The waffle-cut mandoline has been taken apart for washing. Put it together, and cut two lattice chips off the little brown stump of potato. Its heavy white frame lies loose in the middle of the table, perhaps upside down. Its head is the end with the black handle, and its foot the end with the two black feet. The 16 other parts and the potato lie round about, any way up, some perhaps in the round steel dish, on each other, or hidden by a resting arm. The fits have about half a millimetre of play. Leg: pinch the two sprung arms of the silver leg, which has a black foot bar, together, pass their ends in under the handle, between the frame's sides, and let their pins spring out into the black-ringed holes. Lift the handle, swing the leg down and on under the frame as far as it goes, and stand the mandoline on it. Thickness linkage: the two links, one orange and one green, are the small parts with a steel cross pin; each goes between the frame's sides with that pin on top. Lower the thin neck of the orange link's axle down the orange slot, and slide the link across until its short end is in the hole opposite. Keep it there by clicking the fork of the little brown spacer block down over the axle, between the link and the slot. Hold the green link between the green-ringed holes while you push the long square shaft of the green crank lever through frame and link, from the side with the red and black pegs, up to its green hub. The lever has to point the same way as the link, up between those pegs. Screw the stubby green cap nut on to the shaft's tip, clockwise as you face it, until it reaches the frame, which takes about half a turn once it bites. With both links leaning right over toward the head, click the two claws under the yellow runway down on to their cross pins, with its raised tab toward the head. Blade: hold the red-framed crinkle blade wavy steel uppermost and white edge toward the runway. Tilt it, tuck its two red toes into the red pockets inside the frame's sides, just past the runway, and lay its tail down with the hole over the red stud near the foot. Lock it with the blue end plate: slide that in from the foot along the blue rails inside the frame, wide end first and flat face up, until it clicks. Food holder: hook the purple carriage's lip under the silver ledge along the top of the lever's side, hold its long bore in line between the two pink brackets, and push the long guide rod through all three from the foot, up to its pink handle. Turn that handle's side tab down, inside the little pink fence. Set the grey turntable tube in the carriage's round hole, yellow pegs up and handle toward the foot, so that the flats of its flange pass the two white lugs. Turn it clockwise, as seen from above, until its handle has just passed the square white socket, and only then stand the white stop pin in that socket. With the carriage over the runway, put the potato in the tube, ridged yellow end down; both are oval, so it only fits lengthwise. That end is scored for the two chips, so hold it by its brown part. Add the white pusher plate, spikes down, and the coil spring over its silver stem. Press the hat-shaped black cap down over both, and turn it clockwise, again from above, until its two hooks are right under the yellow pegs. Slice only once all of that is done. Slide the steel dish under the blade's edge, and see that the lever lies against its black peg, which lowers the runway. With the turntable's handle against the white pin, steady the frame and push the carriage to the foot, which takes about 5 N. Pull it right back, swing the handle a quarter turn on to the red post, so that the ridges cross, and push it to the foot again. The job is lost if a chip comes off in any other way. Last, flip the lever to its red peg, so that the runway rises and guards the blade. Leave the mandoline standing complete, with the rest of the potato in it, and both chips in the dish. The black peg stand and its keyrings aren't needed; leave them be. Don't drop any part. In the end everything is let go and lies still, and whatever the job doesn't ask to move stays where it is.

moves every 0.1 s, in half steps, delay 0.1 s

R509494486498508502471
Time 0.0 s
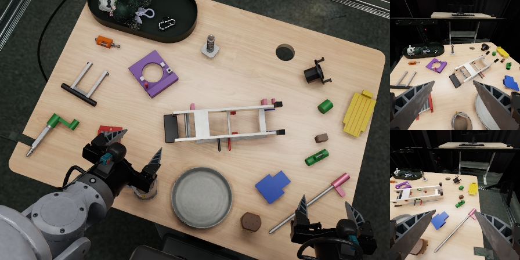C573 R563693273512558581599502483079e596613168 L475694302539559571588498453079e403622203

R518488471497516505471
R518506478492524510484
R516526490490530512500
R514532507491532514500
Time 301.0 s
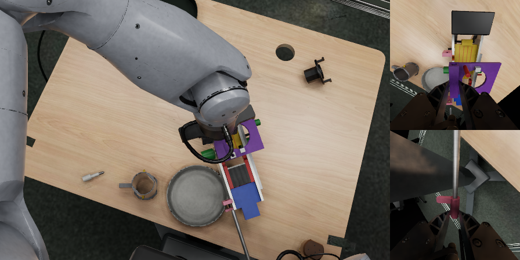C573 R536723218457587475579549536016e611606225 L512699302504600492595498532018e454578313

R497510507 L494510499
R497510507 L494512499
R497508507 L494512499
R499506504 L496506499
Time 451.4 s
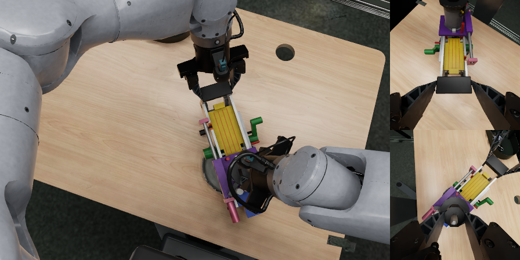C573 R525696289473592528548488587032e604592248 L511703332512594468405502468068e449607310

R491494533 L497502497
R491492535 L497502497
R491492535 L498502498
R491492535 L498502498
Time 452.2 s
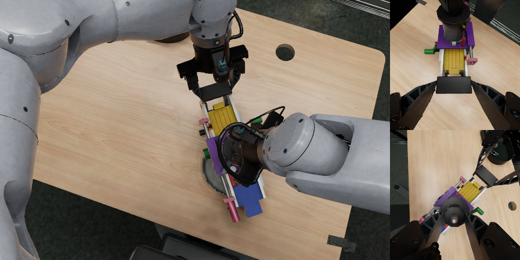C573 R522694300473592528548488587032e600592254 L511703332512594469405502468068e448607310

R492494528 L497502497
R495494522 L497502497
R496496517 L498502498e505492503
R497496515 L498502498e505490503
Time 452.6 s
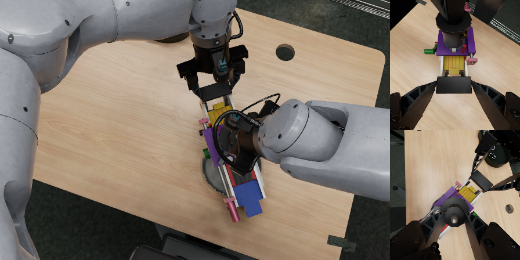C573 R521693304473592528548488587032e598592257 L511703332512594469405502468068e448607310

R497496515 L498502498
R497496515 L497502497
R497496515 L497502497
R497496513 L498502498
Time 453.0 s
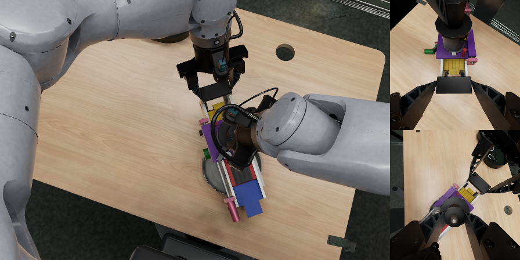C573 R520692306473592528548488587032e597591258 L511703332512594469405502468068e449606310

R500498508 L498502498
R501498506 L497502497
R501498504 L497502497
R501498504 L497502497
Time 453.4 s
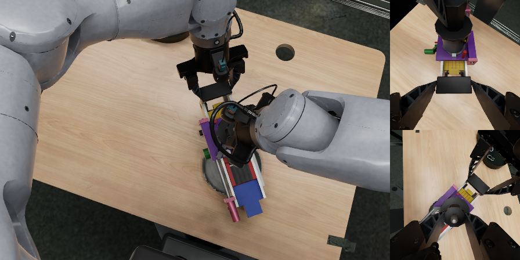C573 R520692307473592528548488587032e596592258 L511703332512594469405502468068e449606310

R501498504 L498502498
R501498504 L498502498
R501498504
R501498504 L497502497
R501498504 L497502497
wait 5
R502500500500506500490
R503502495500510502490
R503502495501516504490
R503502497499522504490
R502502498497530505490
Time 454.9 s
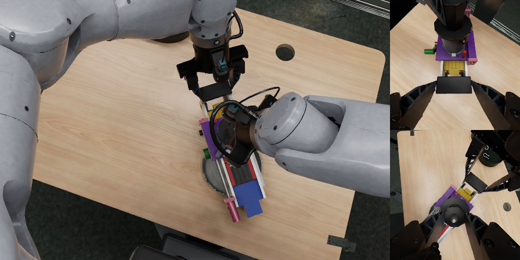C573 R520692307474592530556489582032e597593257 L511703332512594469405502468068e449606310

R502502498497534507490
R502502498497534507490
R502502498497536507490
R502502498499536506490
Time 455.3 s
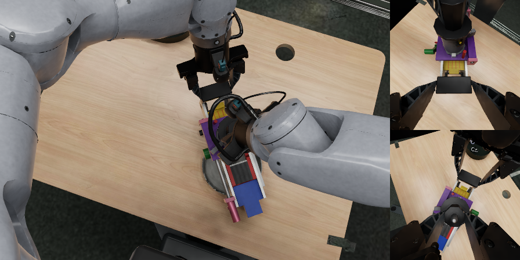C573 R520692307478591535575493566032e598599255 L511703332512594469405502468068e449606310

R501502496499536506490
R501502496497534507490
R502502498497534507490
R500502498497536507490
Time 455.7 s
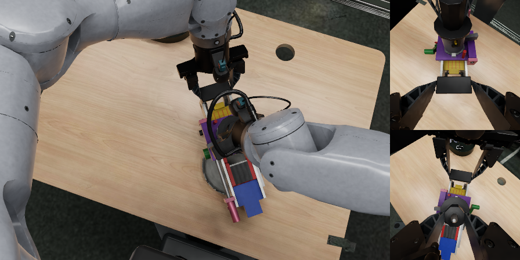C573 R520692307485591539591498541032e598605254 L511703332512594469405502468068e449606310

R500502498499536506490
R500502498499534506490
R499502496497534507490
R499502496497534507490
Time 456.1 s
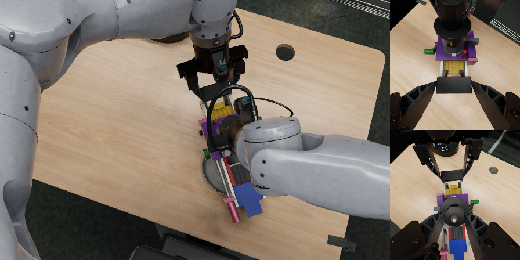C573 R520692307491591541598502518032e596609254 L511703332512594469405502468068e449606310

R500502498497534505490
R500502498497536505490
R498502498499536506490
R500502498499534506490
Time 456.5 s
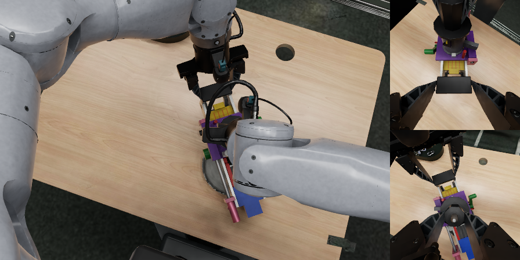C573 R521692307499591541599506488032e593614254 L511703332512594469405502468068e449606310

R500502498497534507490
R498502498497536507490
R498502498497536507490
R498502498499530506490
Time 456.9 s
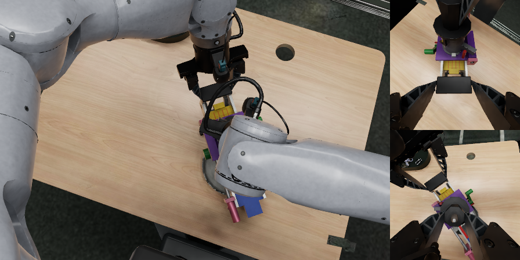C573 R521692307505592540593510466032e590617255 L511703332512594469405502468068e449606310

R498502498499524504490e490496512
R498502498499516504490e491486516
R498500500500510502490
R500500500500506502490
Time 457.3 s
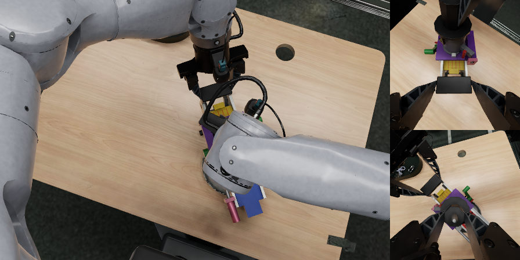C573 R521692307508592538586512451032e588617257 L511703332512594469405502468068e449606310

hold
hold
hold
hold
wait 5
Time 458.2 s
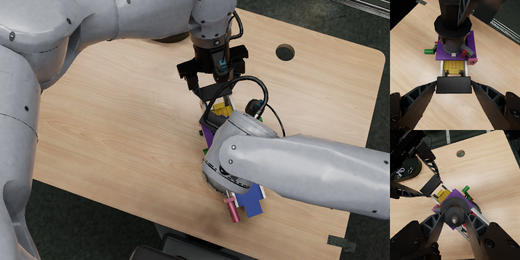C573 R521692307508592538585513449032e588617257 L511703332512594469405502468068e449606310

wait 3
R501502496 L496502501
R502504491500498498490 L496502501
R506504482 L497502503
R509506475e510478506 L495504503
R511510467e512474506 L495504505
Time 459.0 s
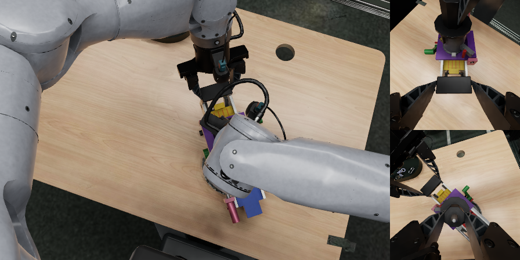C573 R521692306508592539585514449032e589617257 L511703332512594468405502469068e449606310

R513508464 L493504506
R514510460 L493504506
R514510462 L493504506
R514510460e512482497 L493504506
